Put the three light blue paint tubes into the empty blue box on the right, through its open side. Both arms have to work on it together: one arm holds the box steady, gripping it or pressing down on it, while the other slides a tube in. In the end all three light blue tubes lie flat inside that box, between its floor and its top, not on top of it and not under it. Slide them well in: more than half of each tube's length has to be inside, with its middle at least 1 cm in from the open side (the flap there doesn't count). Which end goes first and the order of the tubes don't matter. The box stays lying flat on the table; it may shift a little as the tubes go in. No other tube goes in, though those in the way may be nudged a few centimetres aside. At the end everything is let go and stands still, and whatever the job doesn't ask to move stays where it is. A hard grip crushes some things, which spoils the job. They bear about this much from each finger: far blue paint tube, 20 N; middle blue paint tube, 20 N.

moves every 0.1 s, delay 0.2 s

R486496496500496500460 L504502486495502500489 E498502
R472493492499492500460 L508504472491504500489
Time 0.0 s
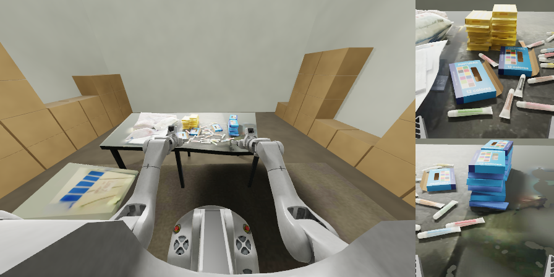C531 R561619437499547589600499501119e552593281 L448615440500545589600500500119e437592284 E500530

R464492488499490500460 L510504466489506500495
R478495492499494500460 L506503478493504500500
R478496492499494500460 L505503478493504501490
R470494490499492500460 L510503472491505501490
R464491489499491500473 L509504466492506500495
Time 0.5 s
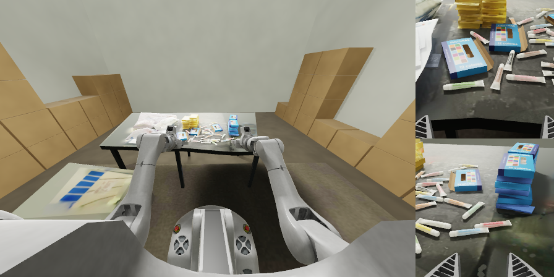C531 R549615434489548587599499513027e553594281 L451618428505558581600500493103e433591284 E500530

R479495493499494500490 L506501480493503500500
R492496497 L496504490493500502500e449473509
R484494495500496500500 L495503483490501504490e446463516
R469491491499492500500 L495502470488503504490e444457515
R463489490499490500500 L496504460486504505494e446454513
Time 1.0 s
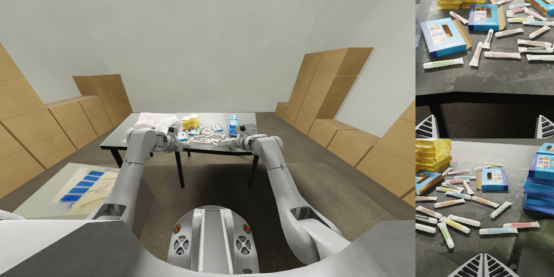C531 R538613430480549585597499523000e555594281 L457619419512565575599498486093e421586284 E500530

R479491494500494500500 L493503467488503504500e456460510
R478492494500494500500 L493503464487503504490e466464510
R470492491499492500500 L493503463487504505490e462453510
R464489489499490500500 L497502464488505505495e453430511
R478491494500494500500 L488498483494501504500
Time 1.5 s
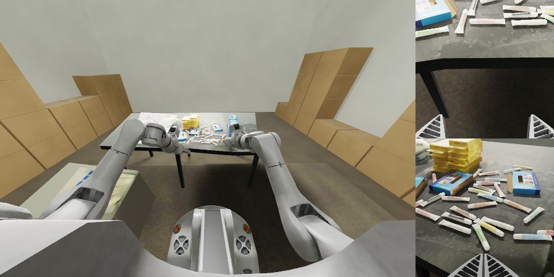C531 R523610426469550581593500536000e556594282 L462622402516578560597498477075e404570289 E500530

R478492494500494500500 L481491490496499504490
R470491491499492499500 L500498476492503503490e483447510
R464489489499490499500 L500496474492504504495
R478491494500494500500 L494487493497501503500
R479492494500494500500 L499490489496502502490e496465508
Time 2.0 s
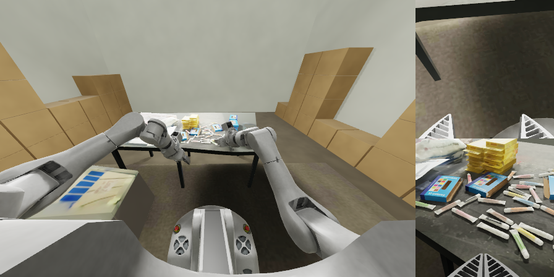C531 R509606422458551575587499549000e556592285 L463626387515588544596499471065e393546295 E500530

R470492491499492500500 L504496477493504503490e499461511
R464490490499490500500 L505492475492504503494
R479493494500494499500 L503488491497502502500
R479493494500494499500 L503490491497503503490
R471493491499492499500 L506499476493504503490e508469513
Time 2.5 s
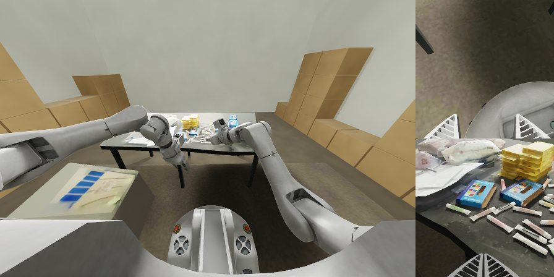C531 R496602419450551570581499559000e557589289 L465626376513594533594499465054e393529300 E500530

R465491489499490500500 L508495475492505504495
R479493494499494500500 L507488492497503502500
R479493494499494499500 L506492489496503503490
R470492491499492499500 L506501474492504504490e515474514
R467490490500491500500 L509496477493505504495
